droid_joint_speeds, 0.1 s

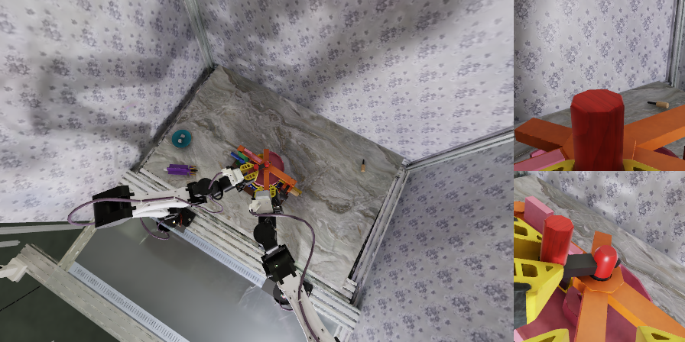R joints 57 65 49 -1 26 -8, 264 -27 271, 83 48 -28, 55 -79 26, 28. L joints -46 76 27 53 -10 1, 309 46 238, 83 -56 6, -56 -83 0, 17. Camera 168 -44 942, 20 11 -97, 50 -87 0

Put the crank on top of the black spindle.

[0.00, 0.00, 0.00, 0.00, 0.00, 0.00, 0.69, 0.01, -0.06, -0.03, -0.03, 0.01, 0.00, 1.00]
